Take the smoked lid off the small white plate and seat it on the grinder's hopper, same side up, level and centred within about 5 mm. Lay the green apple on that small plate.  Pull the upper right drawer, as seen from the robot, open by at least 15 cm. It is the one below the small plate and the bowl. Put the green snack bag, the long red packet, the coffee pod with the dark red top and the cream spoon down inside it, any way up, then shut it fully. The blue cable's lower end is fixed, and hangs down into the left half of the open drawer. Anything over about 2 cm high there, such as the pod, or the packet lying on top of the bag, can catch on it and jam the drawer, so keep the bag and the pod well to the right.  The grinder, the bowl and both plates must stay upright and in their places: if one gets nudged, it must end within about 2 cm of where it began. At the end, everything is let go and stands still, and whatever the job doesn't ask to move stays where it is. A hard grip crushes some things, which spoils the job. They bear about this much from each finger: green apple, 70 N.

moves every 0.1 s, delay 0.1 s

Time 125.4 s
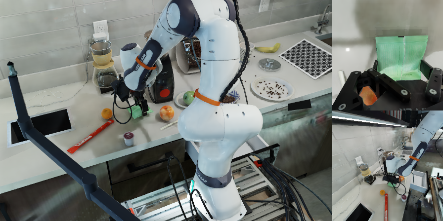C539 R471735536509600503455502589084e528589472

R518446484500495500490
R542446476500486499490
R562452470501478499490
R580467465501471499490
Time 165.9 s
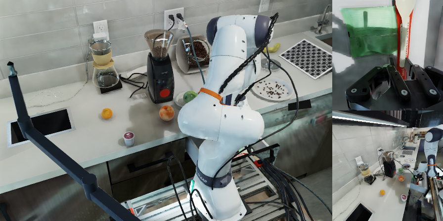C539 R574779505500600500532499405028e561613493

hold
hold
R501490501
R500482502
R500466501
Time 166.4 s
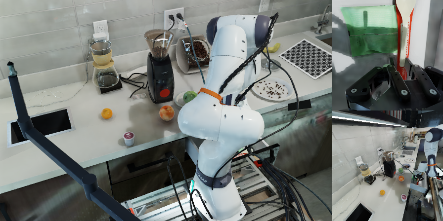C539 R573778506500600500533500406028e562609490

R501451499
R500427494500504497500
R500408489500508495500
R496396484500515490505
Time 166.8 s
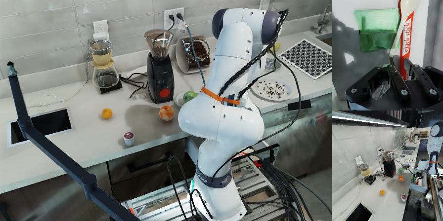C539 R573766508500600501530501405028e562599479

R493390480500522486505
R480398476499527486510
R464407473499529489507
R443426472498530495516
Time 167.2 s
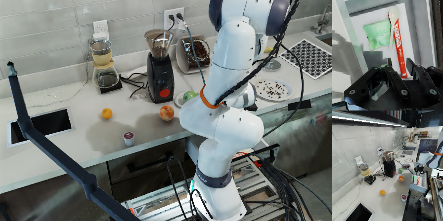C539 R569738508512599500507499400040e553579452

R428441473498530500511
R418454475497530505520
R414461478497530507512
R413468479497530508523
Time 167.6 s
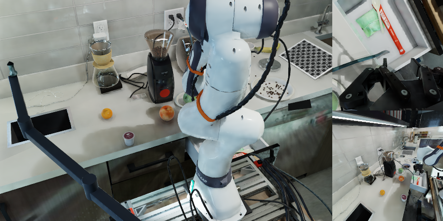C539 R543722504509599495472497404062e539573427

R412472480497530508514
R411478480497530507514
R410482480496530506506
R408488478496529504500
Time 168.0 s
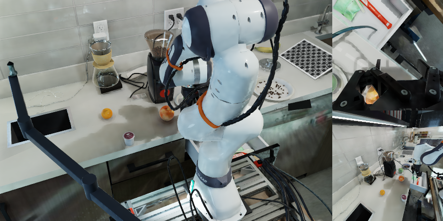C539 R520716501502600493448495415077e536574418

R408493476495528503500e486501499
R407498475494528502500e483501509
R407502474493528502500
R409505475493527502500
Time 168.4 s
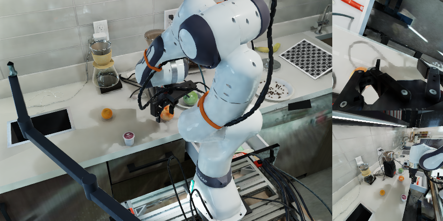C539 R493714496499600494426495433077e533574418

R411506476492527502500
R422507480492523503500
R432507483493520503500
R451507488494515503500
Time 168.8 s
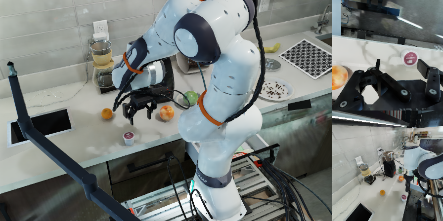C539 R469714491497600492412493452077e529574424

R465507491495511502500
R480506494496507501500
R490505495497503501500
R495504496
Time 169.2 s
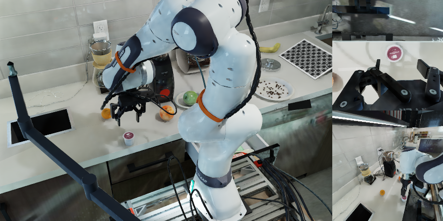C539 R461715490494599489408491461077e527575430

R498504496
R498503496
R498503496
R498503496
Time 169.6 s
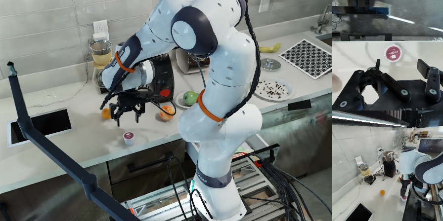C539 R461715489494599489408490461077e527575431

R498502497
R498501498
hold
hold
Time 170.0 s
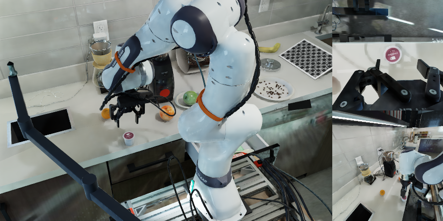C539 R461716489494599488409490461077e526575432

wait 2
R500509499
R500519499
R502536497
R505550496
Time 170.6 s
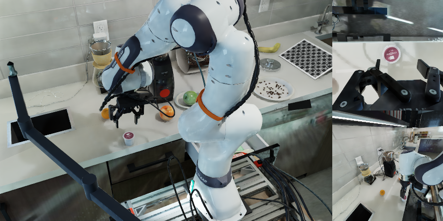C539 R459719489493599488408489461077e526576436

R506551496
R505547497
R504535500
R504525502
